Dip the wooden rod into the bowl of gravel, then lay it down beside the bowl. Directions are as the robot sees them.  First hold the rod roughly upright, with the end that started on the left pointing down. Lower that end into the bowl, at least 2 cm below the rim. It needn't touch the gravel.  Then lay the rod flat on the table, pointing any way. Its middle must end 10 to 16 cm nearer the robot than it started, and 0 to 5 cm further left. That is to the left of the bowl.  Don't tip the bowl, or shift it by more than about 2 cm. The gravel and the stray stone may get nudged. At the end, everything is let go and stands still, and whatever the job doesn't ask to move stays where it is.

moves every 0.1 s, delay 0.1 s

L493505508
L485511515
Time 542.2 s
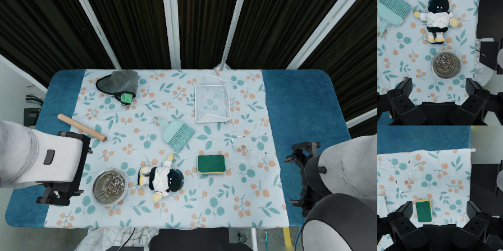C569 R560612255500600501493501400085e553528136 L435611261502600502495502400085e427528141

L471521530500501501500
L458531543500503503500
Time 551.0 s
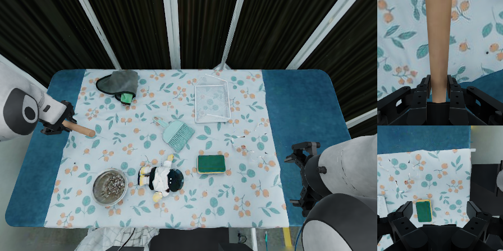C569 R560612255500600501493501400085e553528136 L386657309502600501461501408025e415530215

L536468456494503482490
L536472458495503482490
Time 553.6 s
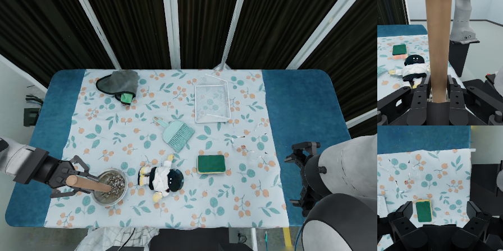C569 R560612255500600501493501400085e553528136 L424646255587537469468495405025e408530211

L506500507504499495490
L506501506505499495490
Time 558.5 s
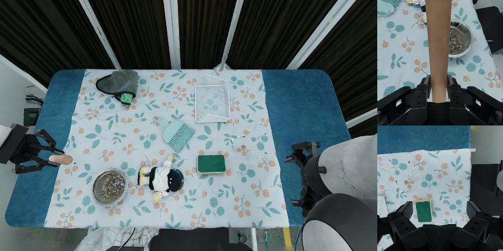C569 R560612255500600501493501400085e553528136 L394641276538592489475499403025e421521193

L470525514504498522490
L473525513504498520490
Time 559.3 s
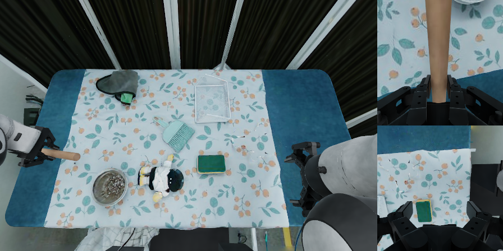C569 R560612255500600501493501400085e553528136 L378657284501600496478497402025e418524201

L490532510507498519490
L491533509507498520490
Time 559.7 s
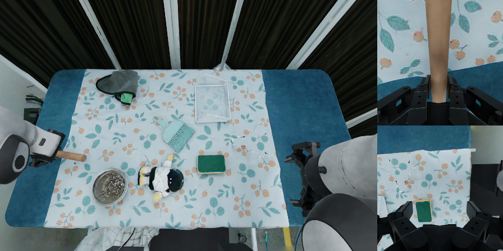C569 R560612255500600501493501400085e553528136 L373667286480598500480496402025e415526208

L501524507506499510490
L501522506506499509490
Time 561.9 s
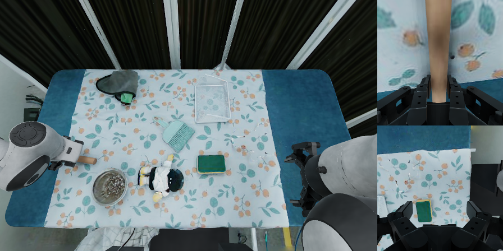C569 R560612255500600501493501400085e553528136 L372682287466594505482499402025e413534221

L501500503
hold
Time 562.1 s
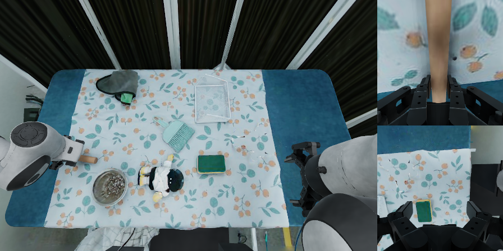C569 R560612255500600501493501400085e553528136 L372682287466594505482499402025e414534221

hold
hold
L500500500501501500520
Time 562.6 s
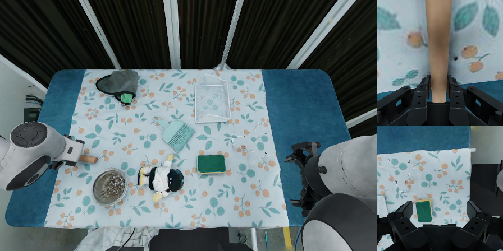C569 R560612255500600501493501400085e553528136 L372682288467594506482500402029e414534221

L500500499500500500512
hold
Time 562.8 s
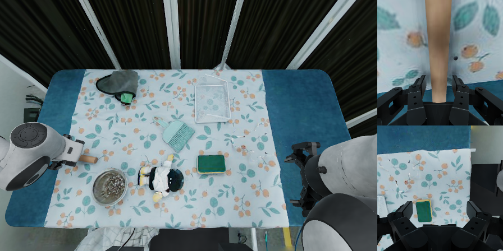C569 R560612255500600501493501400085e553528136 L372682288466594506482500402044e413534221

hold
hold
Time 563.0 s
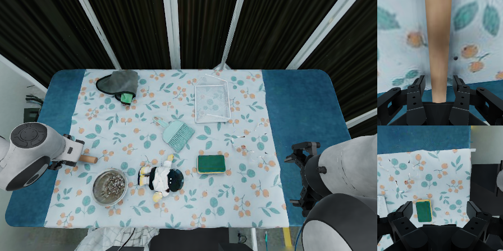C569 R560612255500600501493501400085e553528136 L372682288466594506482500402045e413534221

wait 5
L500489500500500500515
L501478500500500500515
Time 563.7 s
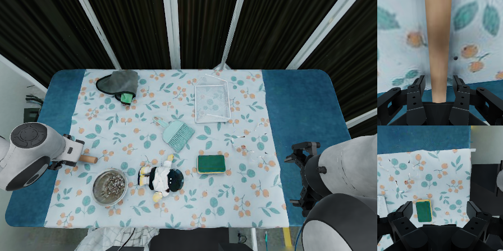C569 R560612255500600501493501400085e553528136 L372682288466594506482500402046e414534221

L500458500500500500526
L501440498499500500517
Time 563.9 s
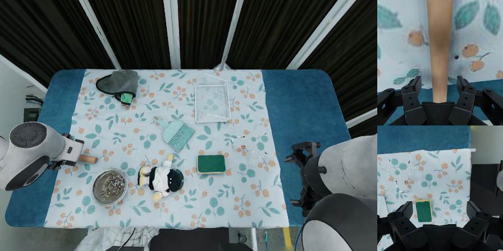C569 R560612255500600501493501400085e553528136 L372681289466594507482501402059e414533220

L501434493498500500525
L503435488498501499518
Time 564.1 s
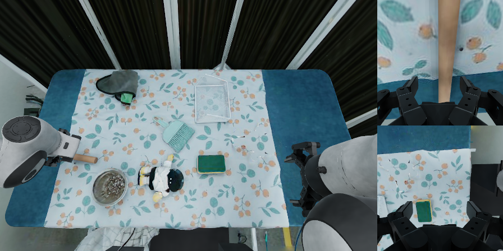C569 R560612255500600501493501400085e553528136 L371674291466594508483502402072e415531216

L504454483498501499509
L505473481497501498500
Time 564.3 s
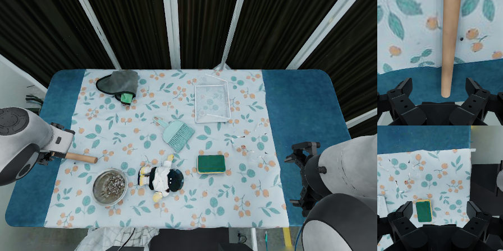C569 R560612255500600501493501400085e553528136 L371665292465593508483502402085e417527210

L505489481497501498500
L506497483496501498500
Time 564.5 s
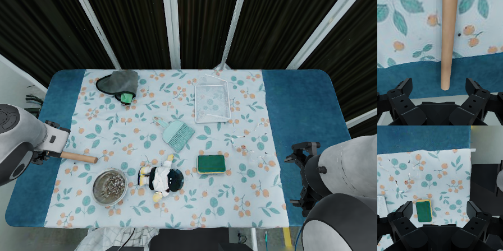C569 R560612255500600501493501400085e553528136 L371661291465593509483503402085e418525206

L505498486496501498500
L504497488497501498500
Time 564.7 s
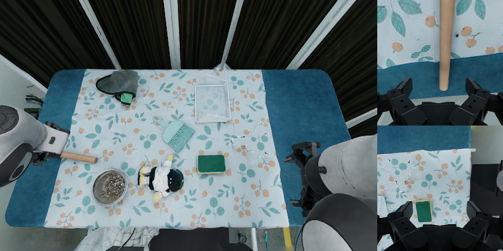C569 R560612255500600501493501400085e553528136 L371661291465593509482503402085e418525206

L503496488497500498500
L503496488497500499500
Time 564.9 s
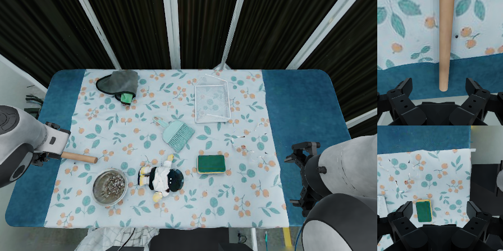C569 R560612255500600501493501400085e553528136 L372661290466594508482502402085e418525206

L503496488497501499500
L503496489497501499500
L503496489497501499500
L503496489497501499500
L503496489497501499500
L503496488497501499500
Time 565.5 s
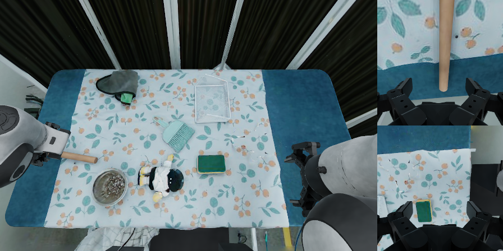C569 R560612255500600501493501400085e553528136 L372661290466594508482502402085e418525206

L503496490
L502496492
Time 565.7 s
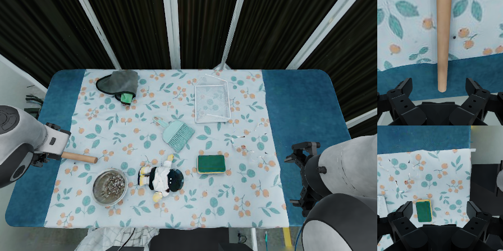C569 R560612255500600501493501400085e553528136 L372661289466594507482501402085e418525205

L501496494
L501497495
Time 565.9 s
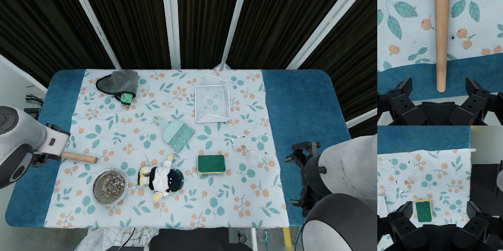C569 R560612255500600501493501400085e553528136 L372661289466594507482501402085e418525205

L501497495
L501498495
L502498495
L502498496
L501497496
L501497496
L501497496
L501497496
L501497496
L501497496
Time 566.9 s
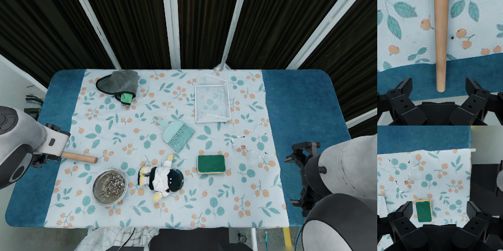C569 R560612255500600501493501400085e553528136 L372661289466594507482501402085e418525204

L501498496
L501498497
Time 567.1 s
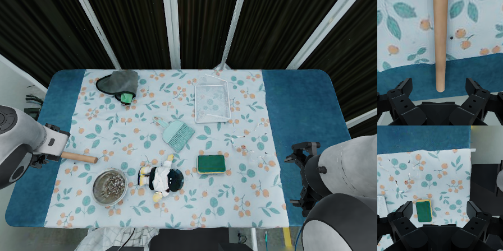C569 R560612255500600501493501400085e553528136 L372660288466594506482500402085e418524204

L501499498
hold
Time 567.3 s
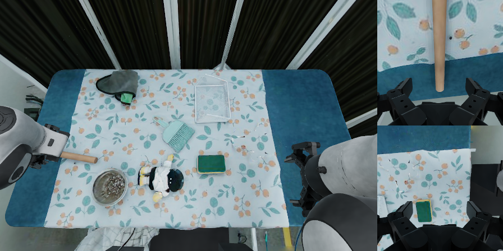C569 R560612255500600501493501400085e553528136 L372660288466594506482500402085e419524203

hold
hold
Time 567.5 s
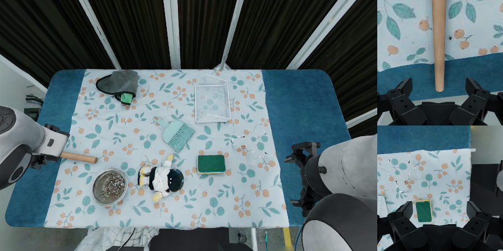C569 R560612255500600501493501400085e553528136 L372660288466594506482500402085e419524203

hold
hold
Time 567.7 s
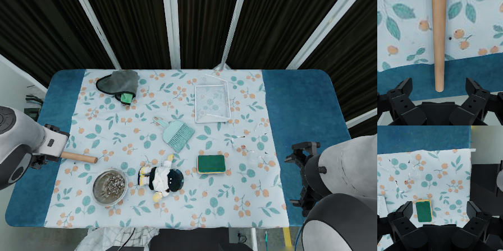C569 R560612255500600501493501400085e553528136 L372660288466594506482500402085e419524203

done
